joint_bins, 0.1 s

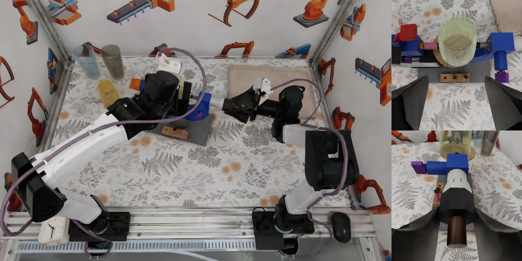R joints 2 94 40 56 -73 -1, 351 -131 199, 26 96 1, 96 -26 4, 43. L joints -48 81 77 -30 -28 -16, 324 62 276, 83 -23 -51, -26 -97 1, 78. Camera -172 7 954, 49 -2 -87, -1 -100 2

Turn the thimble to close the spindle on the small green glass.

127 135 132 131 127 168 0 128 128 128 128 128 128 210
